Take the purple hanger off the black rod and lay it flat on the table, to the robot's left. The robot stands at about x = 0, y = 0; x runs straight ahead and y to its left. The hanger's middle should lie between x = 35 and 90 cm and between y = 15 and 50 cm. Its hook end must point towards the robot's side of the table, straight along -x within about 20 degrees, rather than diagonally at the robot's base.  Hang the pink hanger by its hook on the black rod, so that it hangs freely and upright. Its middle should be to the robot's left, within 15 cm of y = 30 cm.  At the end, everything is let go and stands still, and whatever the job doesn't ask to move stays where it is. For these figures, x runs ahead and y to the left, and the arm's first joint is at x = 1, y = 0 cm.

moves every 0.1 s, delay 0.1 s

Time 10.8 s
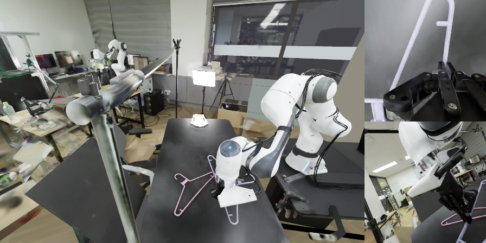C529 R547667361508599508401509491006e630545415

R519562460494516506494
R516567472496513504494
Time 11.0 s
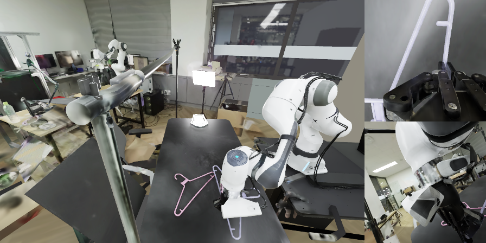C529 R549674351504600501400504498006e628548412

R513565488499510502494
R510561498501508501494
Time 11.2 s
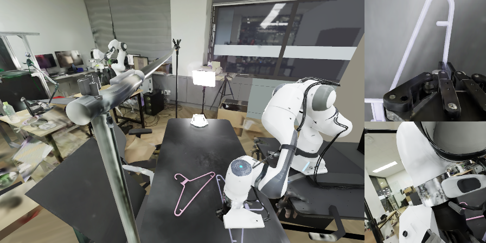C529 R550683346502600497400502502006e626552409

R507546504503506500494
R504533506504505500494
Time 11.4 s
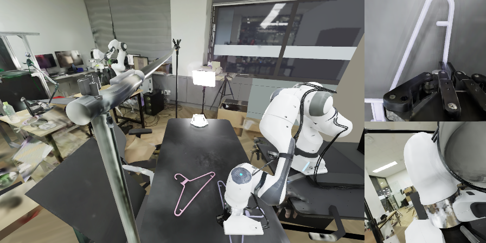C529 R551692345501600495400502504006e624557408

R503518505504504501529
R503509505504503501529
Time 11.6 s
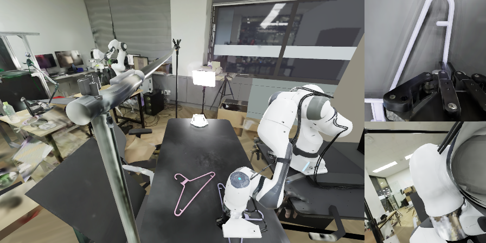C529 R551697345502600495400502505007e623560407

R505505505504503501527
R506504506504503500517
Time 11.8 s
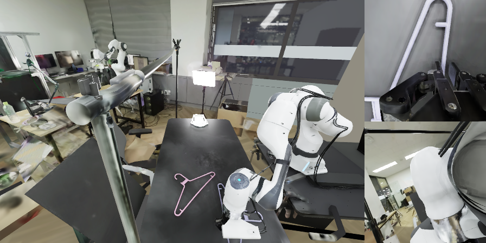C529 R551698344501600495400501505023e623561406

R506504507504503500507
R507505507504503500500
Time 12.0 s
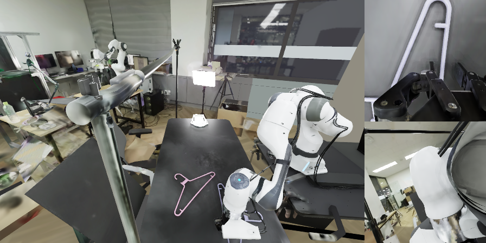C529 R551698344501600495400501506035e623561406

R507504506504503500500
R507503505503502500500
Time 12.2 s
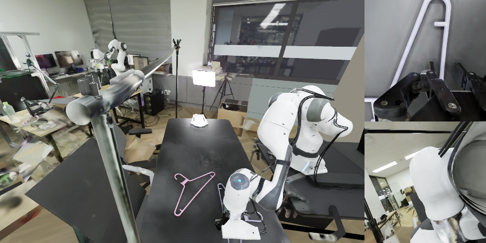C529 R551699345500600496400501508035e623561405

R506501505
R504500505
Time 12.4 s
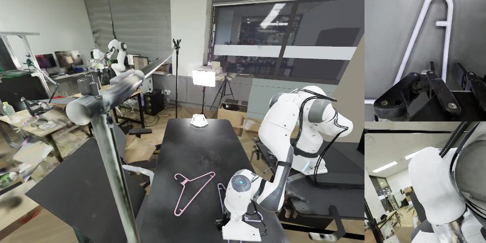C529 R552699345500600497400500508035e623561404

R502498505
R501498504
